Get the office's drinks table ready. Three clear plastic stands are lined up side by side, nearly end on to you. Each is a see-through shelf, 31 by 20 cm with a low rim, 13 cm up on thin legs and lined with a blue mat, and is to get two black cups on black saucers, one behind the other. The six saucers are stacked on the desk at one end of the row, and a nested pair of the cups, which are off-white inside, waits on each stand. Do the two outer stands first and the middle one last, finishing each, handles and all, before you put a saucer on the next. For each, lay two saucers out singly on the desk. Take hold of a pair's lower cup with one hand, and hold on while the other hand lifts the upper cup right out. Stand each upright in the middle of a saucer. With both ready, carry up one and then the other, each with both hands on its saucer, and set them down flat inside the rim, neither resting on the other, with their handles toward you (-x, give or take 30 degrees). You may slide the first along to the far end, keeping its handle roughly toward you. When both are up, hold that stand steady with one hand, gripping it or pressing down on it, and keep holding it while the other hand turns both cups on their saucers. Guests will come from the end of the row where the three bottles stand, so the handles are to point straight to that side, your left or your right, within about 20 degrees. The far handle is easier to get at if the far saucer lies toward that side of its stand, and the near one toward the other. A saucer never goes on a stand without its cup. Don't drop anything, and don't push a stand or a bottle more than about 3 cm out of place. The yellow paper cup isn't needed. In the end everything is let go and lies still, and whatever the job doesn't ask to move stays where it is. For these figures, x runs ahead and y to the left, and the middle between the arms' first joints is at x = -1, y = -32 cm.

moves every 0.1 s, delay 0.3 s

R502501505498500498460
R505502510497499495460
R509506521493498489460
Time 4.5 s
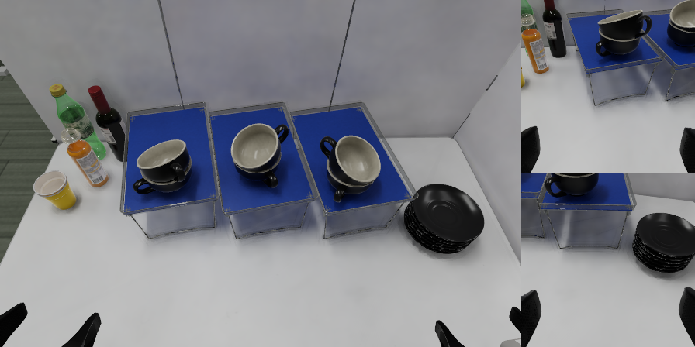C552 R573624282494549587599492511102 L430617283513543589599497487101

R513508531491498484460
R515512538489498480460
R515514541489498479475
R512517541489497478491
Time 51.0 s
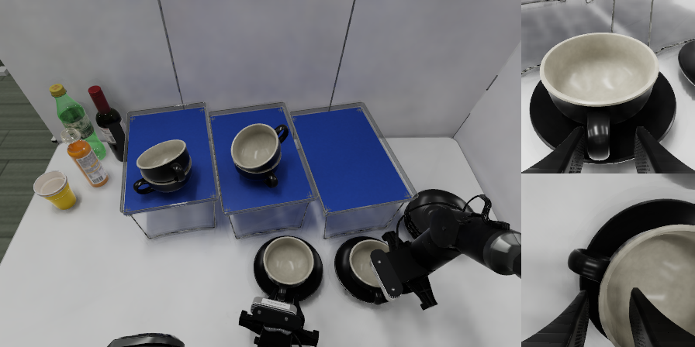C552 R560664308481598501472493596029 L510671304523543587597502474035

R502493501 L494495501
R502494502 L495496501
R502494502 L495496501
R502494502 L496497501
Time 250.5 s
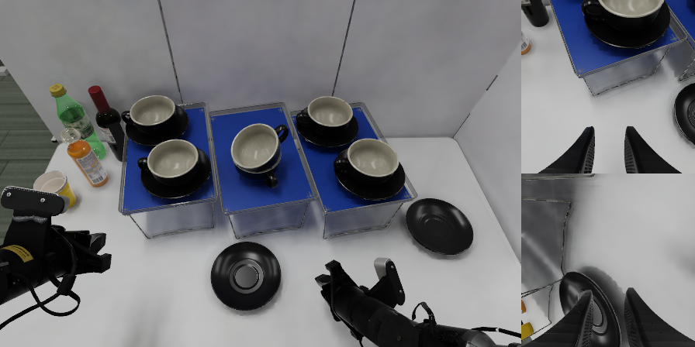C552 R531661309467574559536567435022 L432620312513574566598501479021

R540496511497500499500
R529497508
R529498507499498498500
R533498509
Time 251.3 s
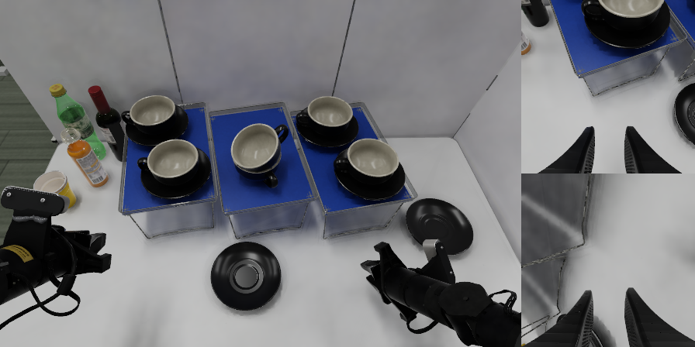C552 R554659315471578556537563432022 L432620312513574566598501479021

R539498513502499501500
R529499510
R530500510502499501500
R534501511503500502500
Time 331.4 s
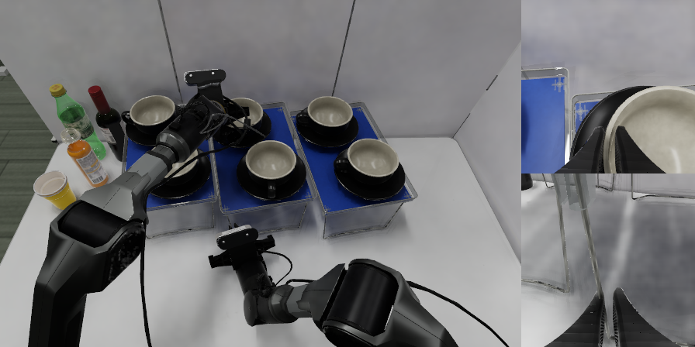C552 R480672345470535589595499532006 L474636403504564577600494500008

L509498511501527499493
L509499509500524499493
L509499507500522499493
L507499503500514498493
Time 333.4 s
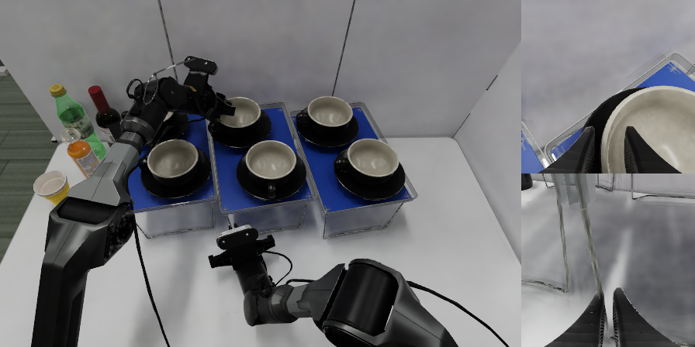C552 R480672345470535589595499532006 L476635409543564564586493449021

L495488494499491502500
L496492495500485502500
L497496494502480501500
L498499493504477500500
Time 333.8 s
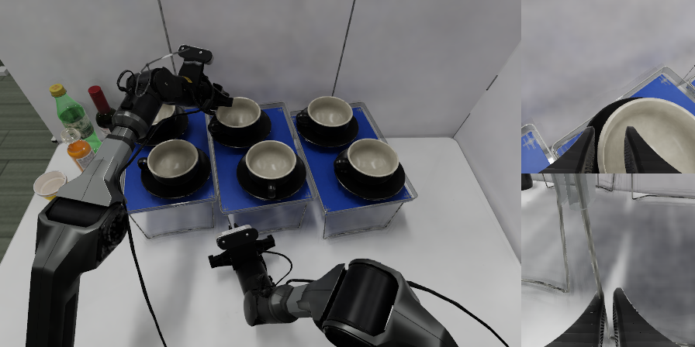C552 R480672345470535589595499532006 L475627407541563566588491453021

L497500492505477499500
L496500493505480499500
L495499494505483499500
L496499497504489500500
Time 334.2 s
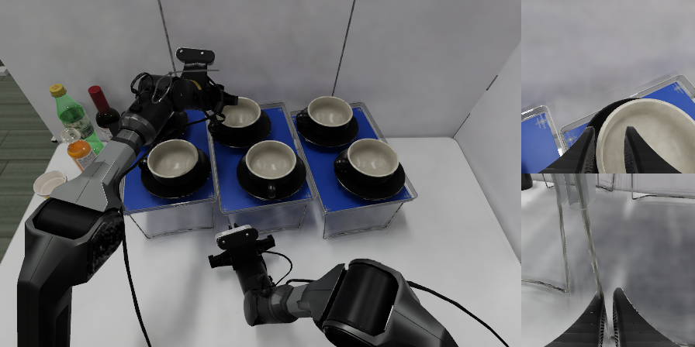C552 R480672345470535589595499532006 L474627404526562574596493472021

L497501498503492500500
L498503497503494501500
L499505497502494501500
L500503498502496501500
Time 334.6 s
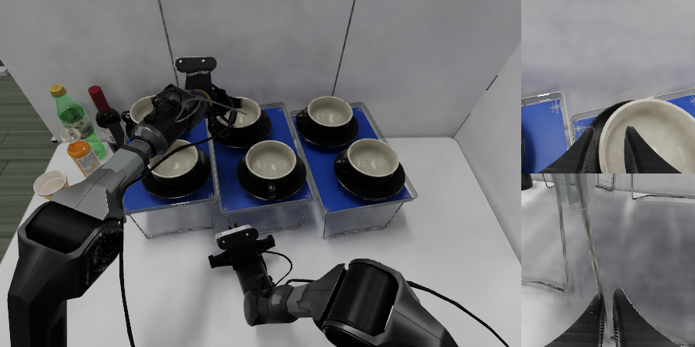C552 R480672345470535589595499532006 L473627402512559580599492491021

hold
hold
L500498500
L501498500
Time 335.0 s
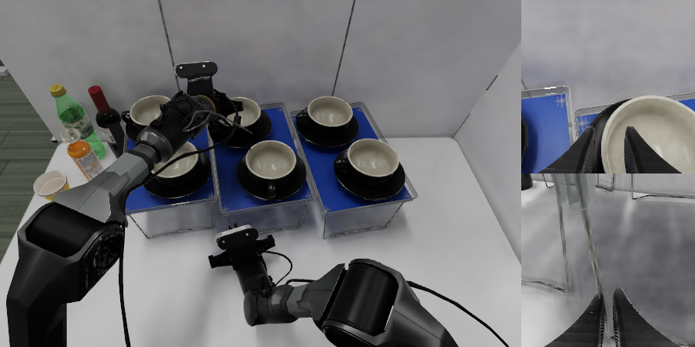C552 R480672345470535589595499532006 L473629401508558581600492496021

hold
hold
hold
hold
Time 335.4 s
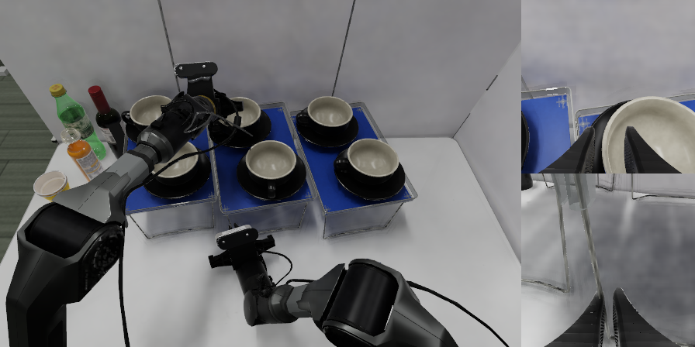C552 R480672345470535589595499532006 L473628401507557582600493496021

hold
L500505503
L500509506
L500516510500501500500
L500525514500502500500
L499523513
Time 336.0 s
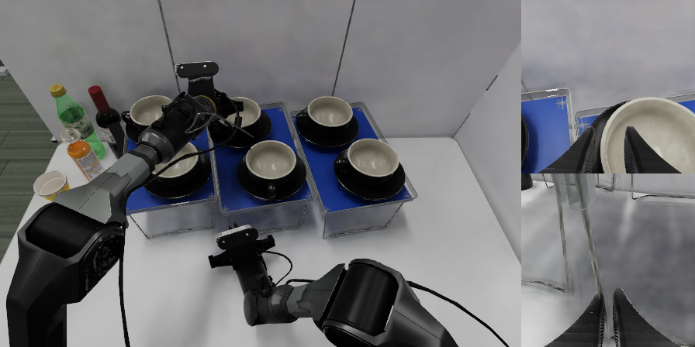C552 R480672345470535589595499532006 L473628401508557582600493496021

L497517511
L496509507
L497504505
L498502504
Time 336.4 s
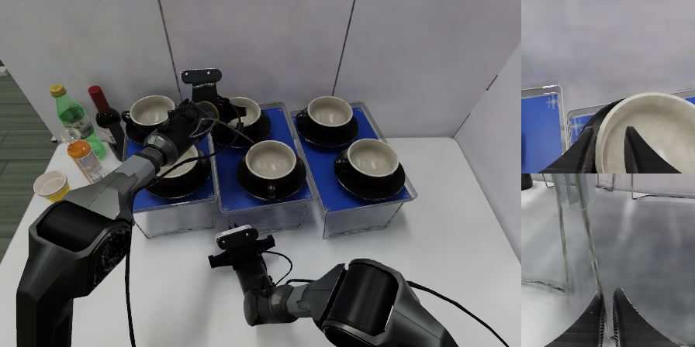C552 R480672345470535589595499532006 L474635404509557582600493494021

L498502504
L497502504
L497503504
L497503503500500500478
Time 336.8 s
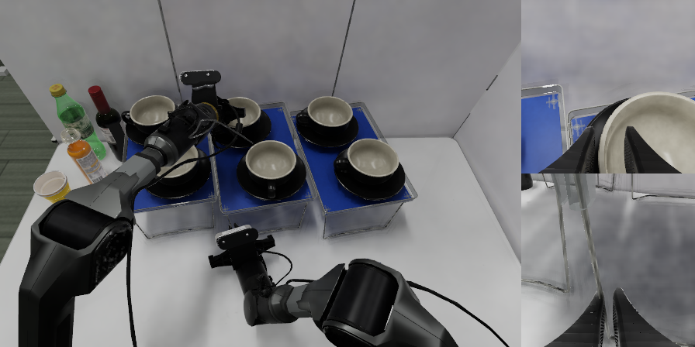C552 R480672345470535589595499532006 L474635404510557582600492494021

L498502502500500500478
L500501501500500499491
L500501500500500499494
L500500500500500500494
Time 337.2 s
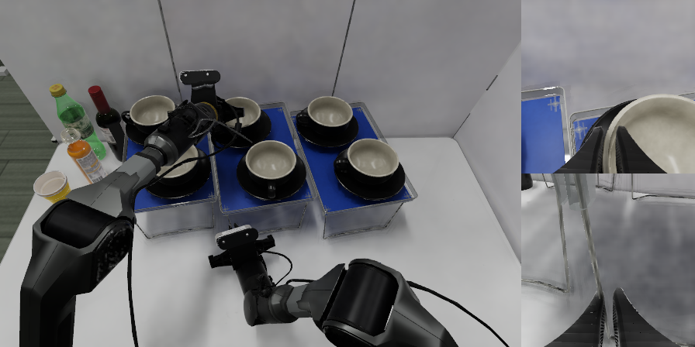C552 R480672345470535589595499532006 L473635405509556582600493493007

L500500500500500500494
L501500501500503500494
L501500502500507500494
L503499505500514500494
L505499507500520501494
L508499508500524501494
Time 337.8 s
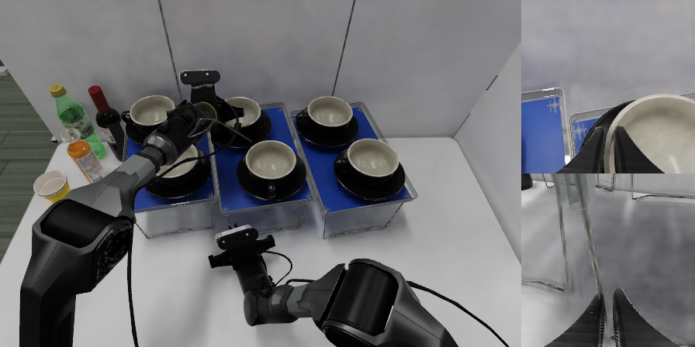C552 R480672345470535589595499532006 L473635406512556582599493490007

L509499508501526501494
L510500506500524500494
L510500504500523501494
L508500501499516500494
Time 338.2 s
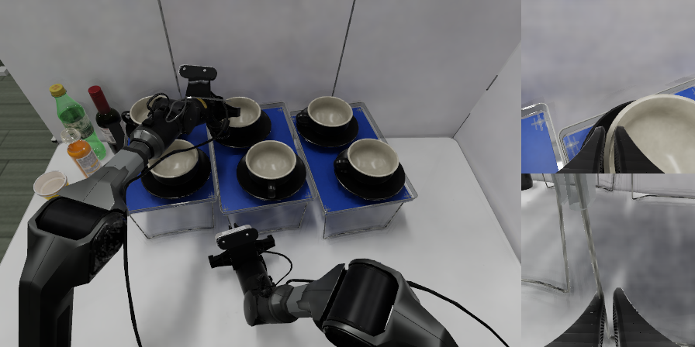C552 R480672345470535589595499532006 L474635408528557578595493471007

L506500498499510500494
L504501497499505500494
L502501497
L502501497
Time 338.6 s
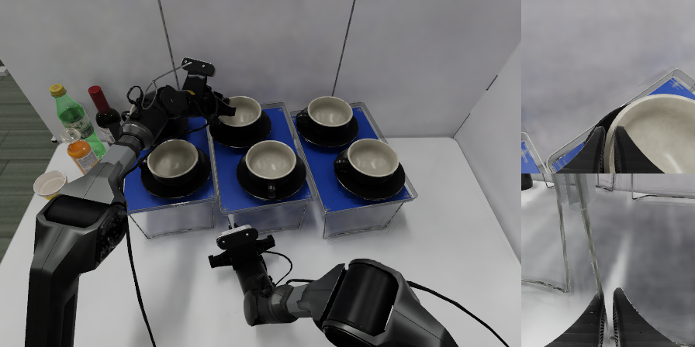C552 R480672345470535589595499532006 L477635411544556570587493451007

L502500497
L502501497498501500516
L502501498498500500516
L501500498499500500512
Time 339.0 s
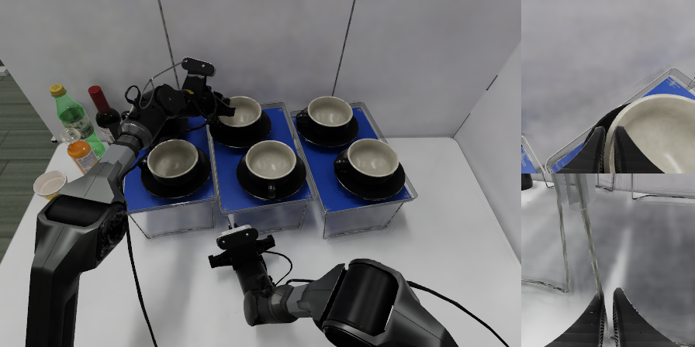C552 R480672345470535589595499532006 L477635411546556569585493448007

hold
hold
hold
L498495497
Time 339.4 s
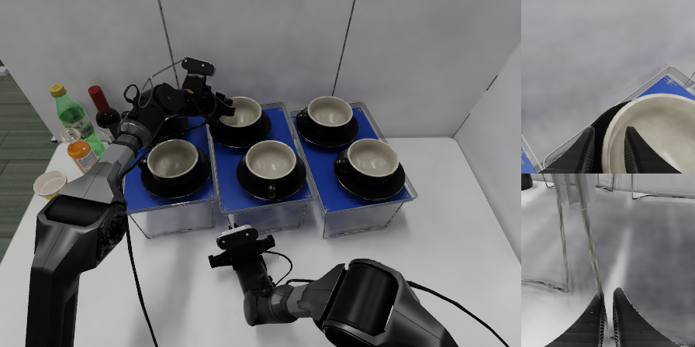C552 R480672345470535589595499532006 L477635410547556568585492448021

L497488495
L498477489500499501500
L500467485500498501500
L512468479499495502500
L525475474498493503500
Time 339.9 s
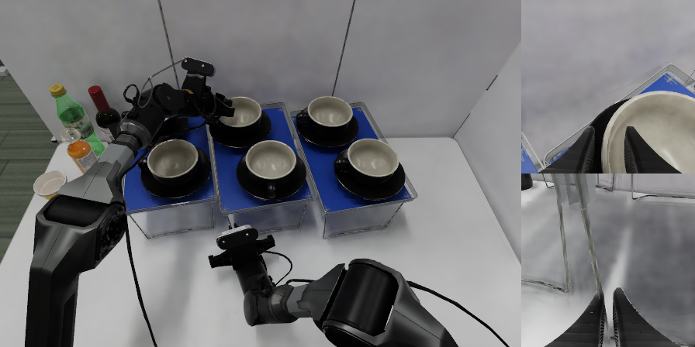C552 R480672345470535589595499532006 L476634409546557568585493448021

L531483474497493504500
L533490473497492504500
L531493473497490504500
L531493470497489504500
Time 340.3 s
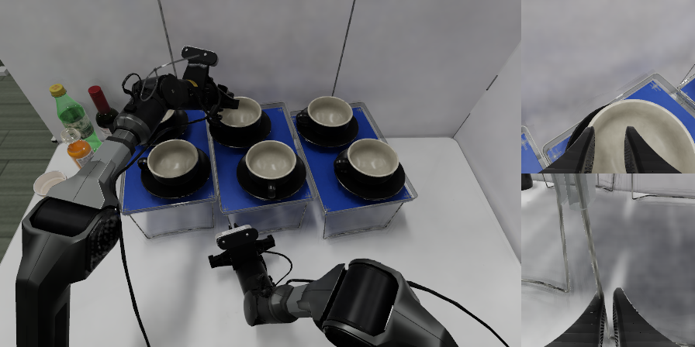C552 R480672345470535589595499532006 L480625403541559570588494453021

L522494477498492503500
L521495476499492503500
L522497474500491503500
L526498469500489504500
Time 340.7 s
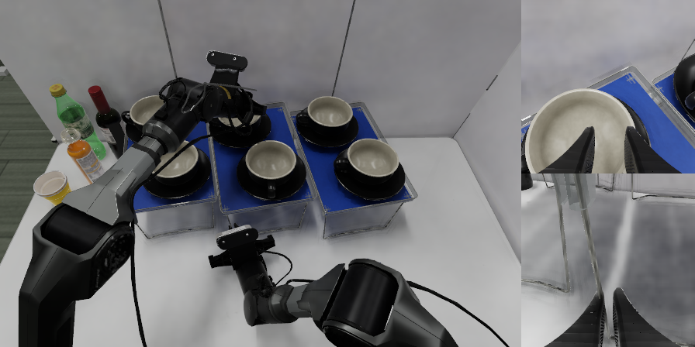C552 R480672345470535589595499532006 L492623394529564571593498464021

L522497475500492503500
L521498474501492503500
L520500472501491503500
L523501468501489503500
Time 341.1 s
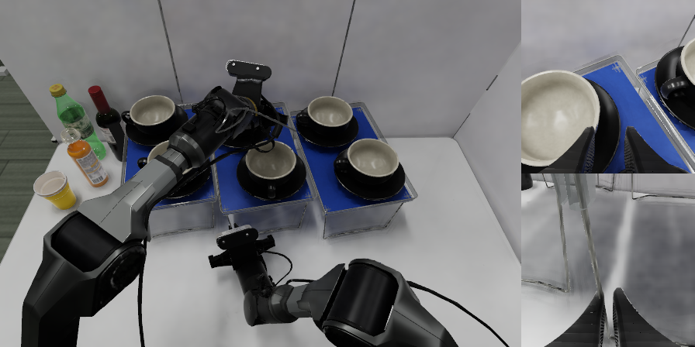C552 R480672345470535589595499532006 L500623385520565573596502473021

L519500474501492502500
L516502476502493502500
L513505479502493502500
L513508480501493502500
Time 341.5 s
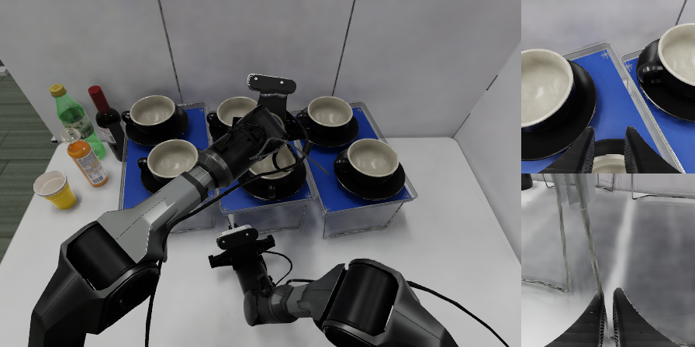C552 R480672345470535589595499532006 L506624377512565575598505481021

L512508481501494503500
L510509485500495503500
L507507488501496502500
L504503493501497501500
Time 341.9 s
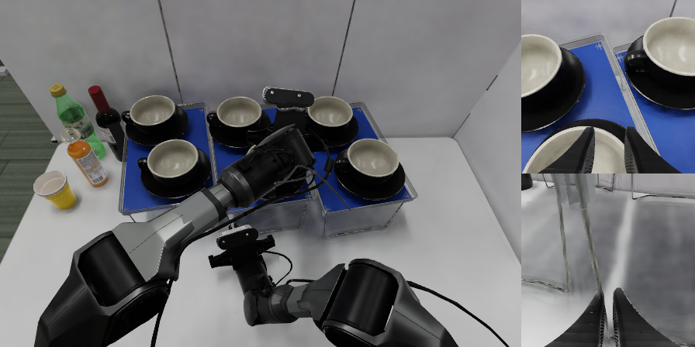C552 R480672345470535589595499532006 L512624369505564577599507488021

L503502495
L503504495501498502500
L504505493501498502500
L505507492500498502500
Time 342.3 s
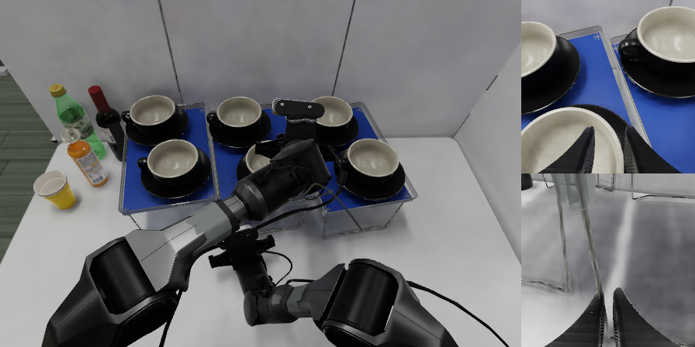C552 R480672345470535589595499532006 L514626366502563577599507491021

L505506492500498502500
L503506495
L502503497
hold
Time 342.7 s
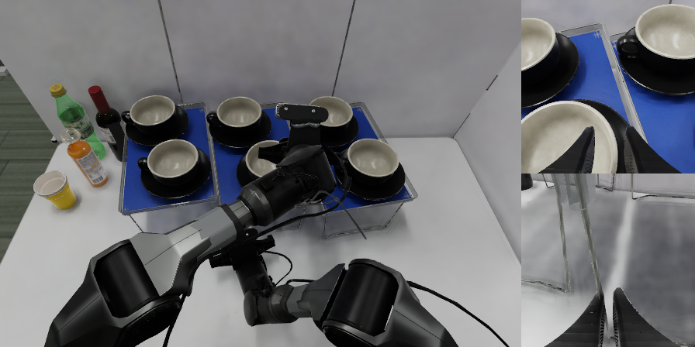C552 R480672345470535589595499532006 L515627364500563578599508493021

hold
hold
hold
hold
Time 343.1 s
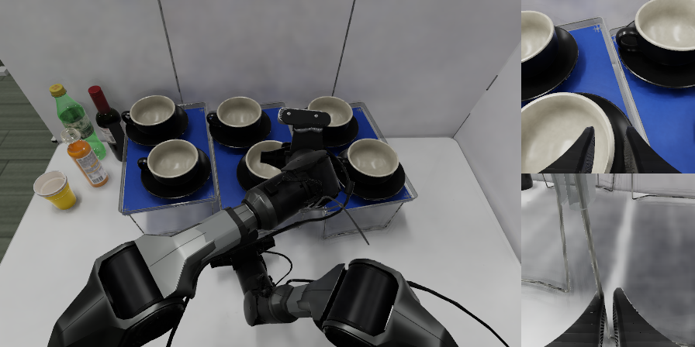C552 R480672345470535589595499532006 L516628363499563577599509494021

hold
hold
hold
hold
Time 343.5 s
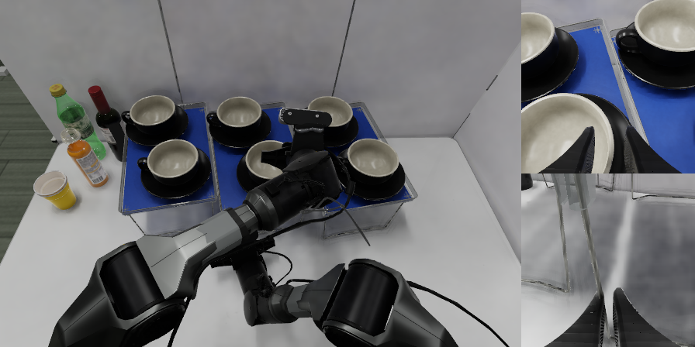C552 R480672345470535589595499532006 L516628363498563578599510494021

L500505502
L500510504
L500518507500501501500
L500525510
L500524510
L499519508
L499511505
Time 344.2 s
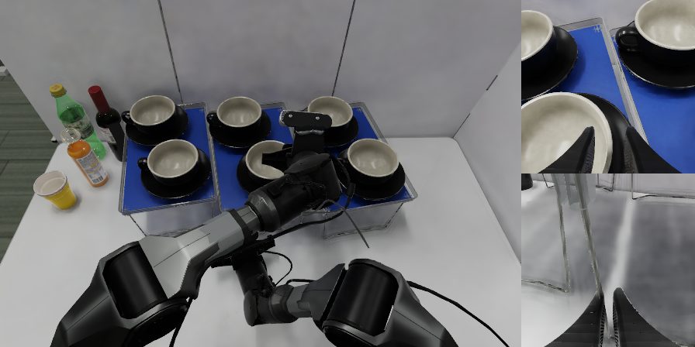C552 R480672345470535589595499532006 L516631364498563578599510494021

L499505503
L499504503
L498504503
L499503502
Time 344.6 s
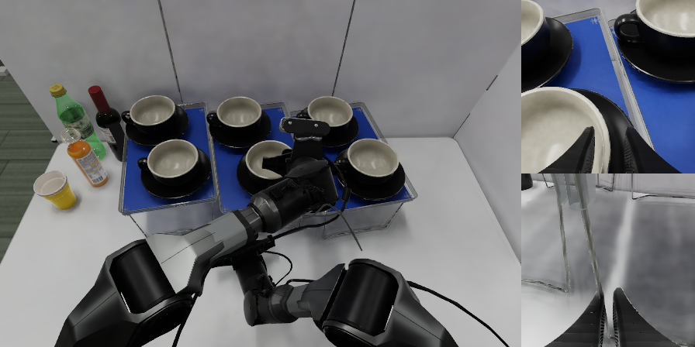C552 R480672345470535589595499532006 L516635366498563578599510494021

L499502501
L500500500499501500478
L500500500499501500478
L500500500499501501491
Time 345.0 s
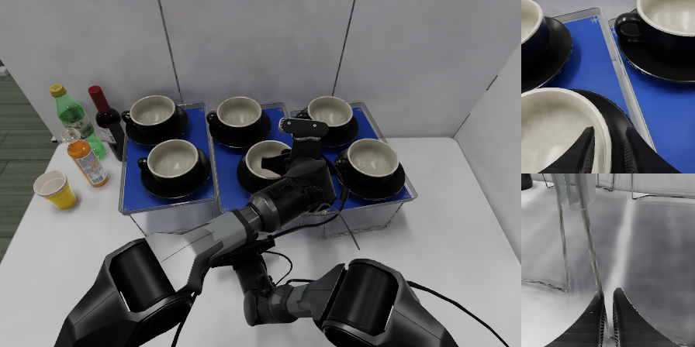C552 R480672345470535589595499532006 L516636366498563578599510494021

L500500500499500500493
L500500499499500500492
L500500500500500500493
L500500498500503500493
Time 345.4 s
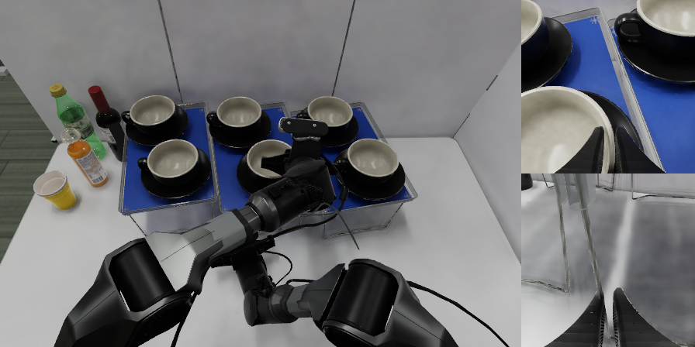C552 R480672345470535589595499532006 L516636367498563578599511493008

L500500496500506500493
L500500493500514500493
L501500490500520500493
L501500488500524501493
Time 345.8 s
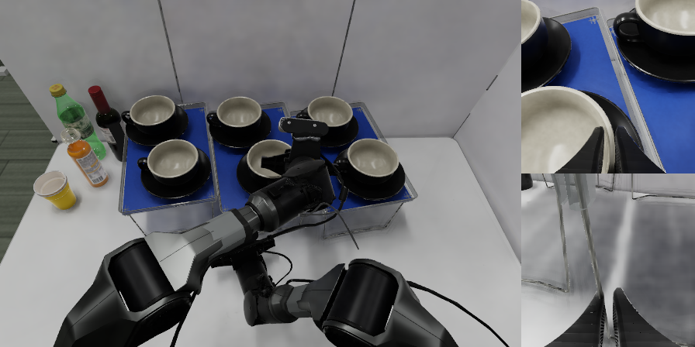C552 R480672345470535589595499532006 L516636366501563578599511491008

L501501487500525501493
L500501486500526501493
L499501486500526500493
L498501486500526500493
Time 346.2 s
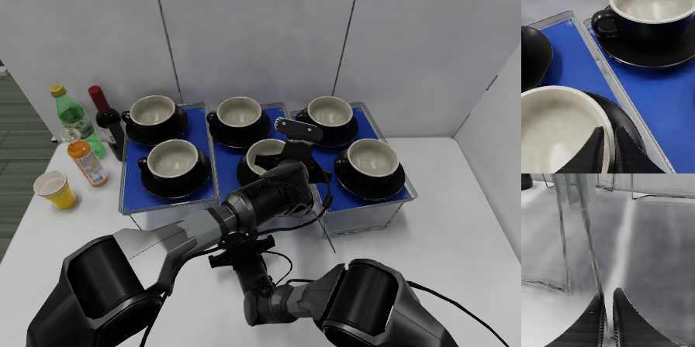C552 R480672345470535589595499532006 L516636364519563575594511467008

L498501486500526500493
L497501486500526500493
L496501487500526500493
L496502487500526500493
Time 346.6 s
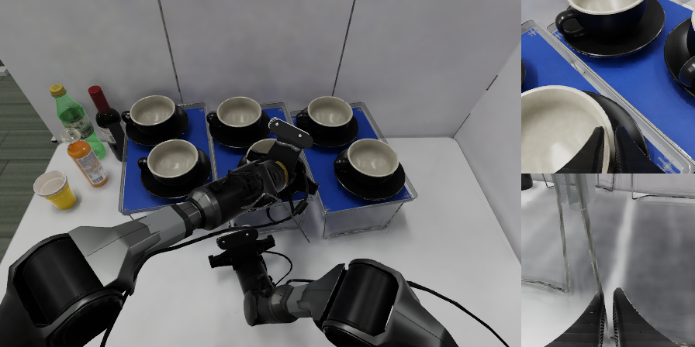C552 R480672345470535589595499532006 L515636361537563568582511444008

L496502486500527500493
L496502485500528500493
L495502485499529501493
L494502485499528501493
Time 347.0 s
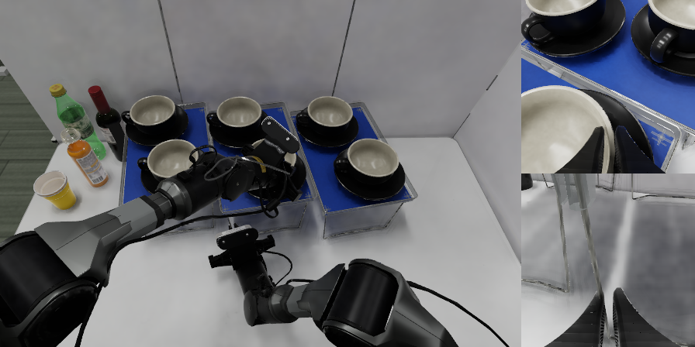C552 R480672345470535589595499532006 L513636358556563553561511422008

L494502486499528500493
L494502488499528500493
L494501489499528500493
L494501490499527500493
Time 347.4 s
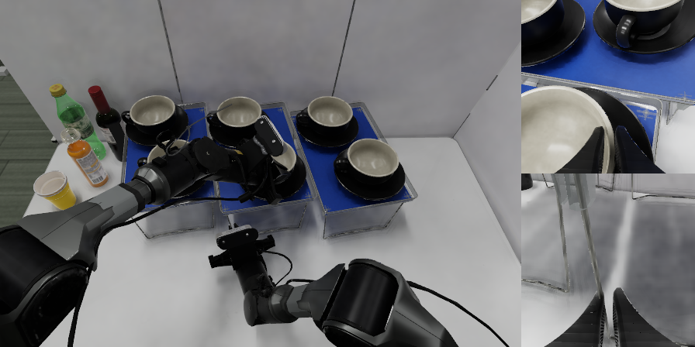C552 R480672345470535589595499532006 L510636355569564534535512407008

L493501491499527501493
L494501492498521500493
L496501493498516500493
L498501493499510500493
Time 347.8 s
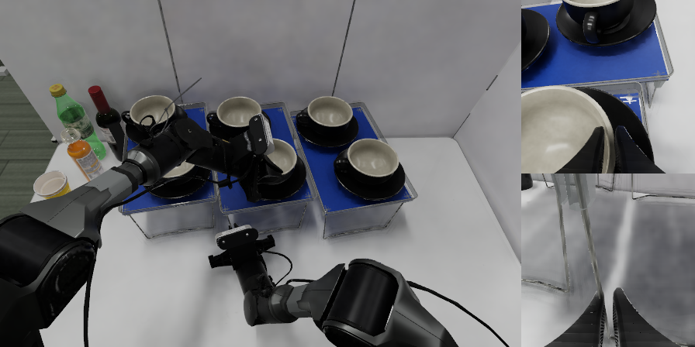C552 R480672345470535589595499532006 L507636354576564513507512401008

L500501494499506501493
L501501494499503501493
L501501495
L502501495
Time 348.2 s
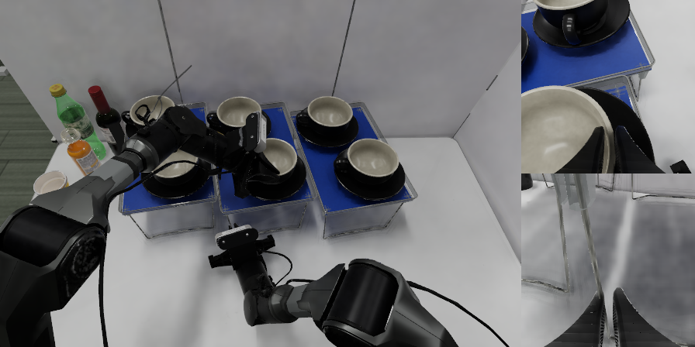C552 R480672345470535589595499532006 L506636353577563504496512401008

L502501495
L501501495498502500515
L502501495498502500515
L502501496499501500511
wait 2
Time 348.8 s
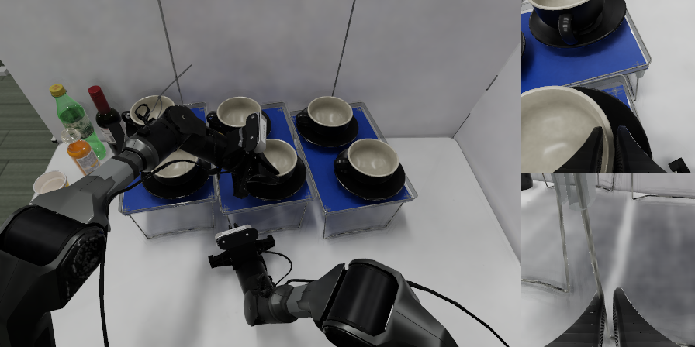C552 R480672345470535589595499532006 L506636352577564502494511401015

hold
L498493501
L495487501
L492479501
L489471500
L490474500
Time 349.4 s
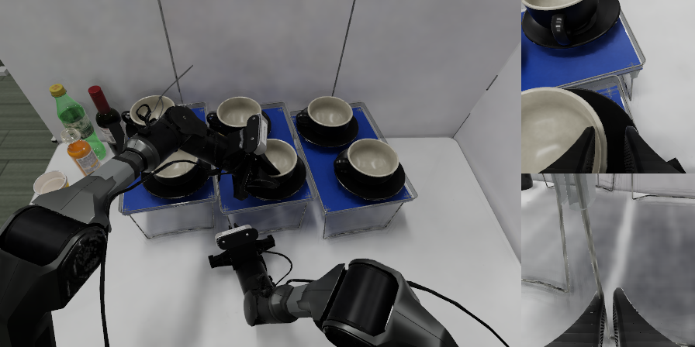C552 R480672345470535589595499532006 L506636352577564501493510401021

L492482501
L494490501
L496494501
L496494501
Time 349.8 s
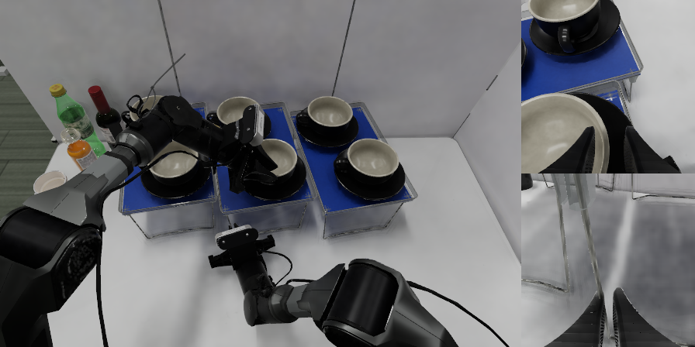C552 R480672345470535589595499532006 L504630351577564501493510401021

L496494501
L496494501
L498496501
L499498500
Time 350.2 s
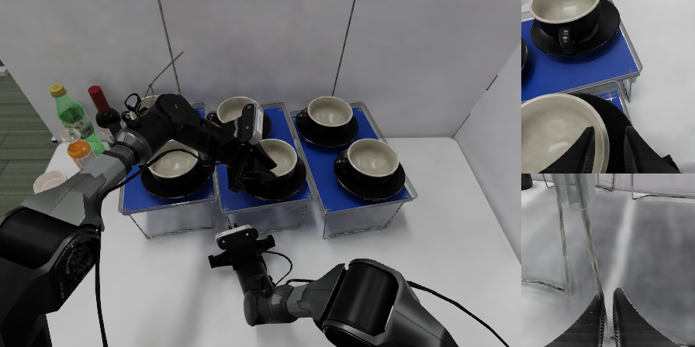C552 R480672345470535589595499532006 L504629351577564501493510401021

hold
hold
hold
hold
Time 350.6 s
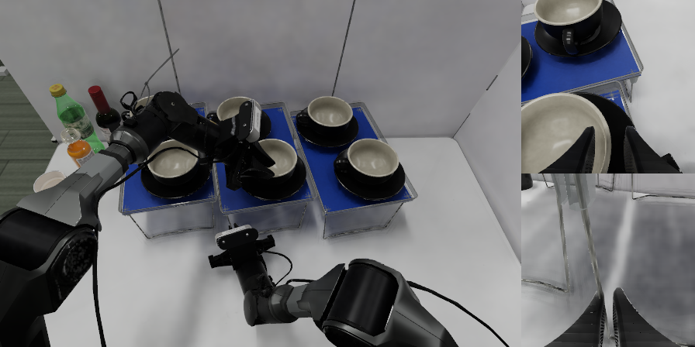C552 R480672345470535589595499532006 L503628352577564501493510401021

R500500500500500500525
R500500500500500501525
R501499500501500501518
R502493503503502501500
R503492503503502501500
R503493503503502501500
